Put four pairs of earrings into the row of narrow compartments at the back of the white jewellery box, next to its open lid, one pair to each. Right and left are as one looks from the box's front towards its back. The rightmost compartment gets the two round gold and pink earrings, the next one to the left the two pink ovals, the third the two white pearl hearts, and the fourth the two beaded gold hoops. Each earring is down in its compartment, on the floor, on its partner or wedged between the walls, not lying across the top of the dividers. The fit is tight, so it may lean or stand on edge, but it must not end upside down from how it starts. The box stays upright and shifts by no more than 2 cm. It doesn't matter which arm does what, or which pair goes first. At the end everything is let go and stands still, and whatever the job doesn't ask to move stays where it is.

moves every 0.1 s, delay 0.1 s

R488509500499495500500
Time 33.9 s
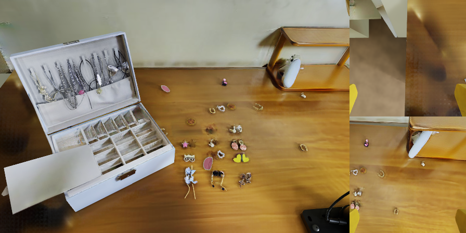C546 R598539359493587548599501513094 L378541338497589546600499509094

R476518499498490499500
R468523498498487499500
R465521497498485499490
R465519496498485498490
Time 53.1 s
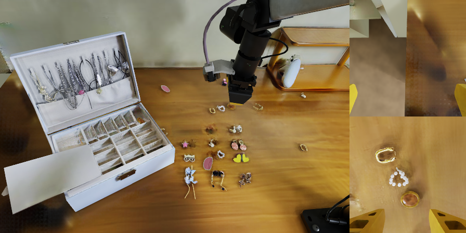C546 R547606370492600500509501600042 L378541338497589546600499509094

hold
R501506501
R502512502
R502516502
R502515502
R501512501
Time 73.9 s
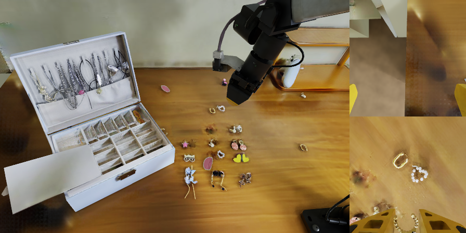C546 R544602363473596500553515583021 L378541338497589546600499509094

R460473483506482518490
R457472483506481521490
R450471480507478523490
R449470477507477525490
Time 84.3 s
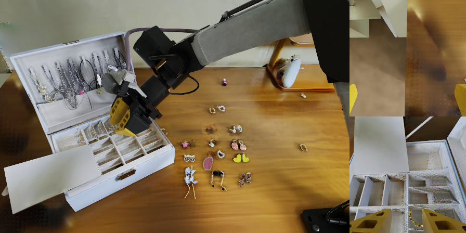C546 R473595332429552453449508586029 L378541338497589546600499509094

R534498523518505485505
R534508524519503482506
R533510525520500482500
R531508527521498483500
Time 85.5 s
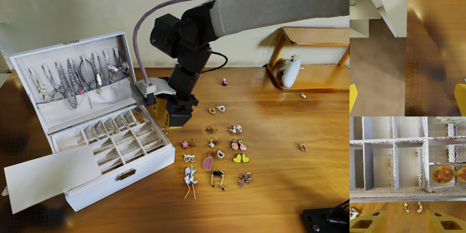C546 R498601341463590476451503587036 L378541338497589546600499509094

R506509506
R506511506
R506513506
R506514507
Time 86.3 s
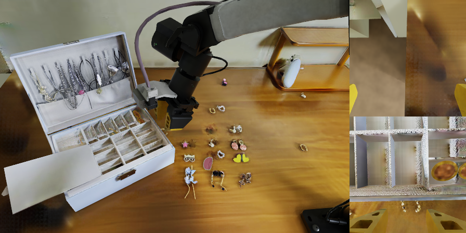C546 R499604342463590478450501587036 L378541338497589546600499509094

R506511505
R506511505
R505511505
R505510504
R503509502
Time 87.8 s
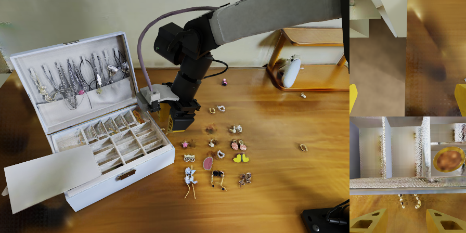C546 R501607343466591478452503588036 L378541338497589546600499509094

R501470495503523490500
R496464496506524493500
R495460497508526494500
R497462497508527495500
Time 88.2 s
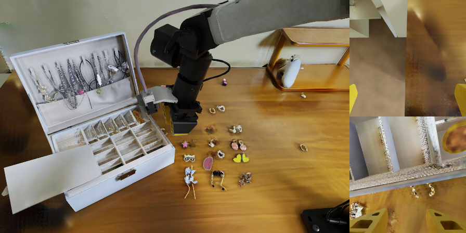C546 R504606341476596483470509595036 L378541338497589546600499509094

R498465496508528495500
R500468494509529495500
R502470493509529496500
R504472492510529497500
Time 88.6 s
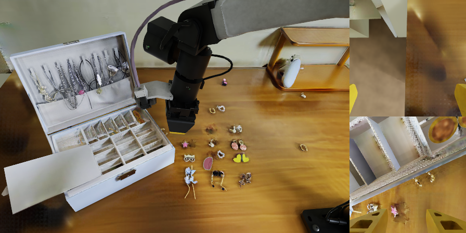C546 R505601339482598494495505600036 L378541338497589546600499509094

R507476491509529497500
R509481489510530497500
R510483489510530498500
R511484488511530499500
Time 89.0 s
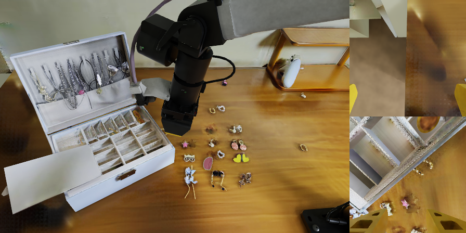C546 R506598335487599506520497598036 L378541338497589546600499509094

R510483490512530501500
R509484490513529504500
R508485491514529505500
R508486492514529507500
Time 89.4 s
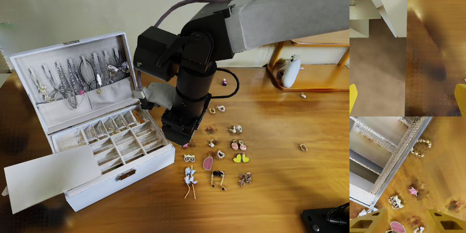C546 R510598331493598517544488589036 L378541338497589546600499509094

R507487492515529508500
R508488492515529510500
R508488492516528512500
R508490492516528514500
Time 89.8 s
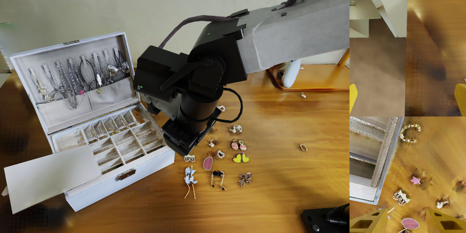C546 R512599327496595530565480574036 L378541338497589546600499509094

R508490492516527515500
R508493491516526516500
R509495491516525517500
R508497493512519515500
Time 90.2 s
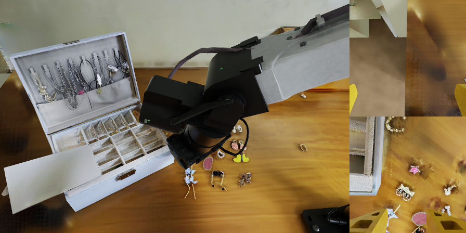C546 R515602322494590543581479555036 L378541338497589546600499509094

R506497497509513511500
R503495499507508509500
R501494498506505507500
R499492499505503506500
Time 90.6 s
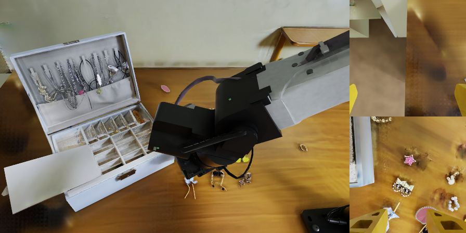C546 R518605320494587549588482544036 L378541338497589546600499509094

R498492499505502506500
R497493500504502505500
R498495499504502504500
R497496499504502504500
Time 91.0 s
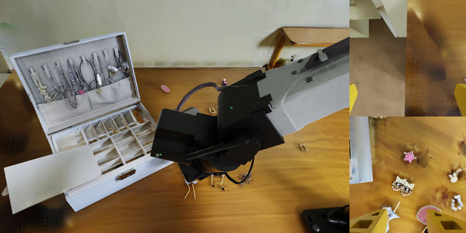C546 R518607320493586550589483543036 L378541338497589546600499509094

R498497499504501504500
R499496499504501503500
R499494500503501502500
R498493500503501502500
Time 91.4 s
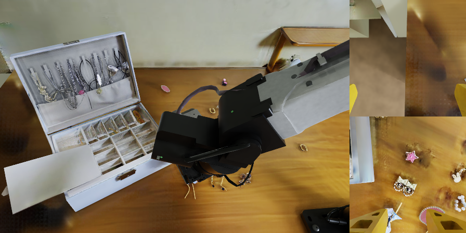C546 R518608320492586550589484542036 L378541338497589546600499509094

R498493500503501502500
R498493500503501502500
R498493500503501502500
R499494501502501502500
R499495501
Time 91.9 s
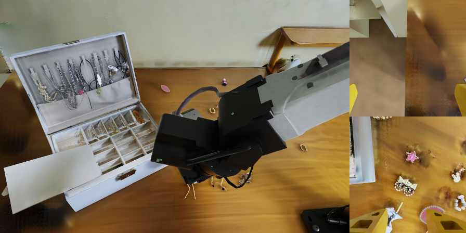C546 R517607320491585552589484542036 L378541338497589546600499509094

R499495501
R499496500
R499496500
R499497500
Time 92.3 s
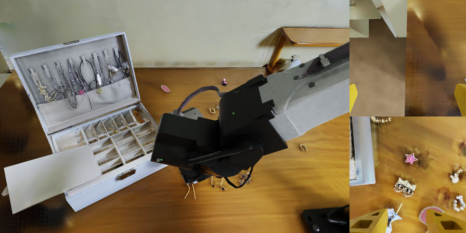C546 R517606320491585553590484541036 L378541338497589546600499509094

hold
hold
hold
R502493500497495498500
R504486501494490495500
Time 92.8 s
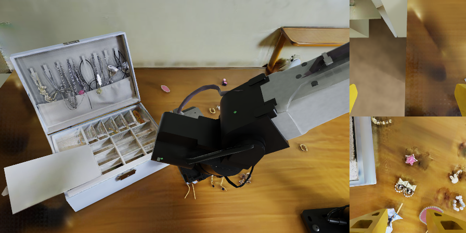C546 R517606320491584553590484541036 L378541338497589546600499509094

R506484503491484494500
R505486504488479493500
R507491504487476493500
R507495502486474493500
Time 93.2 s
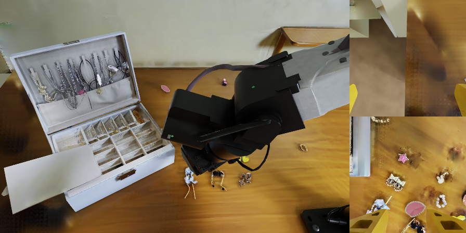C546 R521601321490588546583482553036 L378541338497589546600499509094

R508497500486472495500
R510500499486471496500
R512502498487470497500
R515507497487469497500
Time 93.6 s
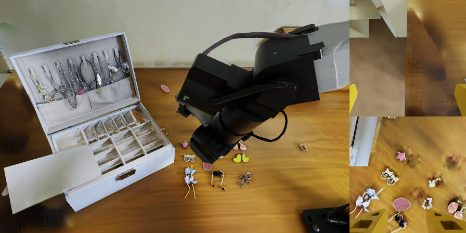C546 R524597324485593534569486571036 L378541338497589546600499509094

R516509496488468499500
R517509496489468501500
R517510497491468505500
R515511498493469507500
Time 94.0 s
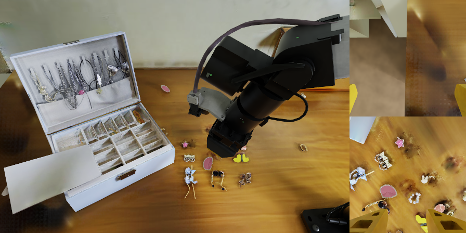C546 R530598326479595521549491587036 L378541338497589546600499509094

R509510495494475506500
R505512493495481504500
R502514493495487504500
R504515495495492503500
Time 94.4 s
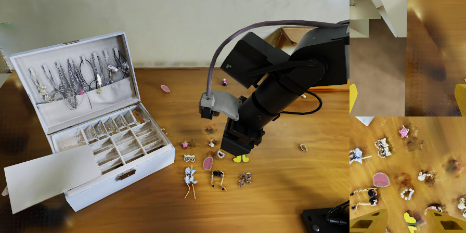C546 R534600327472595514532495595036 L378541338497589546600499509094

R503512495496495503500
R501511495496496502500
R500511496496496502500
R500513497496497502500
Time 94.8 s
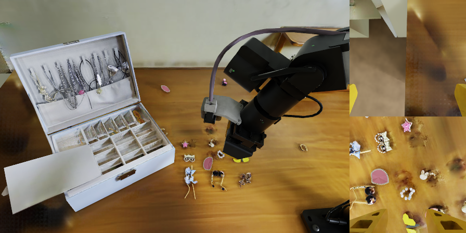C546 R535602327470595513529496596036 L378541338497589546600499509094

R501516497496497501500
R502515495495497501500
R502513494495498500500
R502512494495498500500
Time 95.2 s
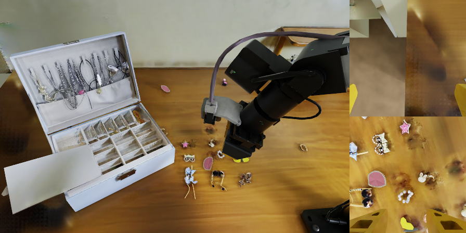C546 R535603328469594514528496596036 L378541338497589546600499509094

R501511495495498500500
R501511495495498500500
R501510495495498500500
R501509495496498500500
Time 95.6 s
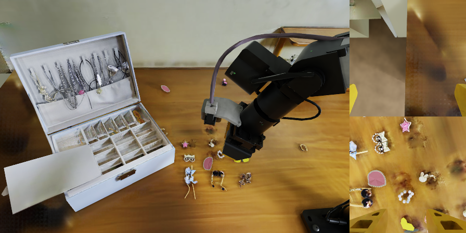C546 R535604327469594512528497596036 L378541338497589546600499509094

R500505496497498500500
R500503498
hold
hold
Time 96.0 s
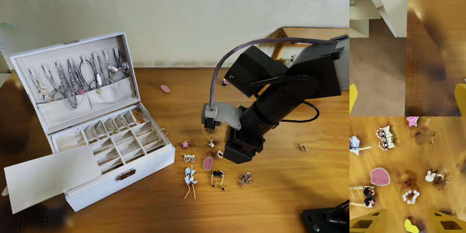C546 R535606326469595509526500597036 L378541338497589546600499509094

hold
hold
R497505502
R495510504
R496514504
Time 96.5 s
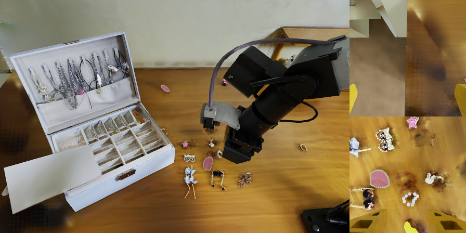C546 R535607327468594509526500597036 L378541338497589546600499509094

R498513502
R499511501
R499507501
R500506500
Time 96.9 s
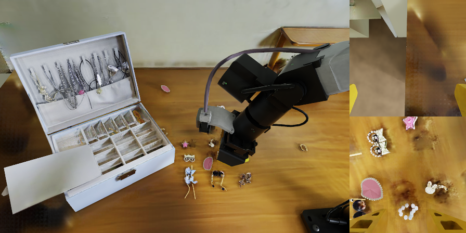C546 R533611328468594508526500597036 L378541338497589546600499509094

R500507500
R500508500
R501509500
R501506500
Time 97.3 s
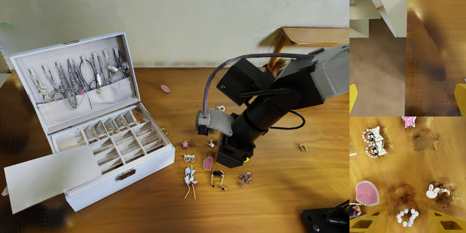C546 R533613328468594509526500597036 L378541338497589546600499509094

R501503500
R501503499
R501503499
R502503499
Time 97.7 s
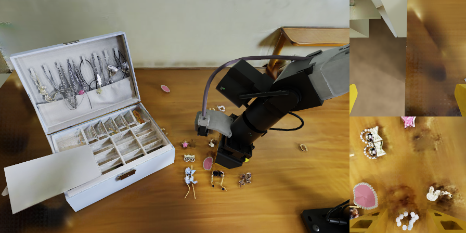C546 R533614328468594509526500597036 L378541338497589546600499509094

R502503499
R502503499
R502502499
R502503499
R502503499500500499464
R502502499500500499464
R503503498500500499482
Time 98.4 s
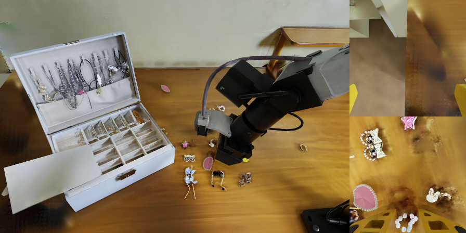C546 R532614328467594509526500597019 L378541338497589546600499509094

R503503499500500499482
R503503498500500498482
R503502498
R503502499
R503503499
R503502499
R503502499
R503502499
R503502499
R503502499
R499489500499498500490
R494475500498496502490
R479462504497491508490
R461450511498487516490
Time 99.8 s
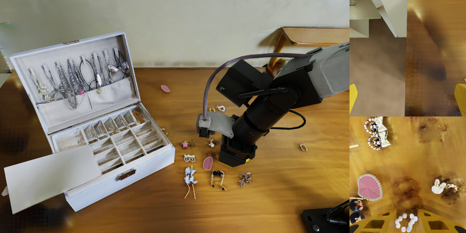C546 R534613326471596504524503597019 L378541338497589546600499509094

R447447515499483522490
R446454510497480522490
R449464506496478521490
R450466505496477521490
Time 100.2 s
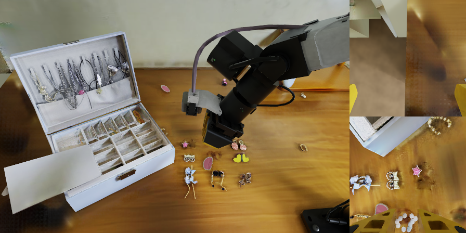C546 R521602331456589496509509599019 L378541338497589546600499509094

R450467505498477523490
R450467505499477524490
R450468505499477524490
R448468506500478525490
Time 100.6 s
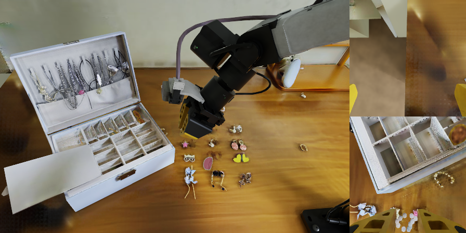C546 R508598332443580481486514598019 L378541338497589546600499509094

R447469507501478525490
R448470506501479525490
R460474503501483520490
R461476502501485518490
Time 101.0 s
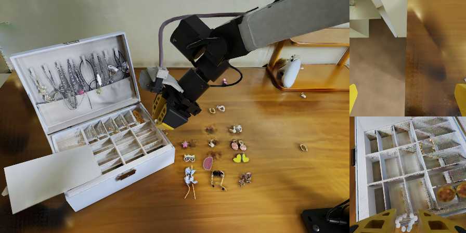C546 R494595335434568468466510593019 L378541338497589546600499509094

R461478502502487516490
R460479503501487515490
R467481498501489512490
R472484496501491509490
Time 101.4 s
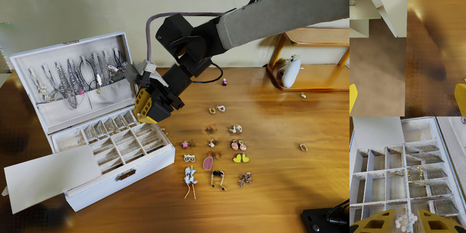C546 R484594339430560462456505589019 L378541338497589546600499509094

R476487494501493507490
R477489495501494506490
R480490495500495505490
R483487496500496505490
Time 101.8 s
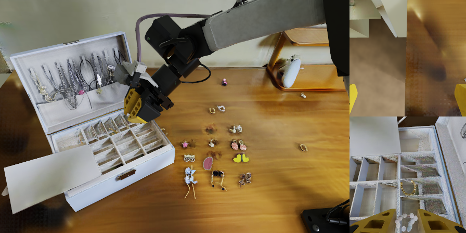C546 R478595339430558458451504587019 L378541338497589546600499509094

R488488496500496504490
R490490496500497504490
R491493496501497504490
R491495496501497504490
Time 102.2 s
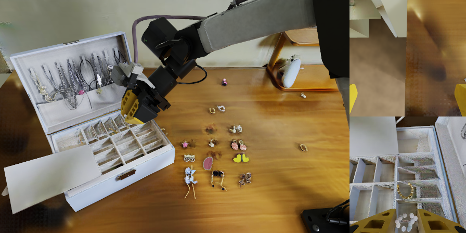C546 R477596339430558458450504587019 L378541338497589546600499509094

R492494496501497504490
R493493495500497504490
R493491495500497504490
R493491495500497503490
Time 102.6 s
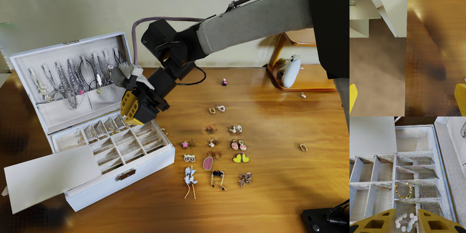C546 R477596339430558458450503587019 L378541338497589546600499509094

R493491495500497503490
R493491495500498503490
R493490495500498503490
R494490497500498503490
